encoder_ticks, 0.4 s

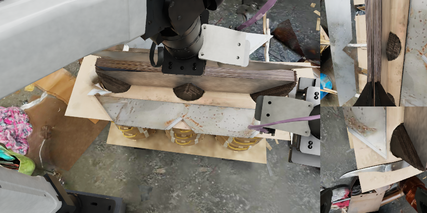R joints 8 61 44 -55 4 -80, 219 -212 122, 33 -2 -94, 94 -5 33, 89. L joints -40 95 83 -57 -8 53, 309 2 179, 36 -12 -92, -93 0 -36, 3. Camera 48 -4 542, 38 13 -92, 14 -99 -8
2133,2738,2552,1424,2090,1139,89,1593,3133,2997,1400,1961,2648,3

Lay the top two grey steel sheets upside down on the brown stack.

2131,2755,2551,1348,2064,1107,90,1542,3033,2810,1720,1783,2669,0
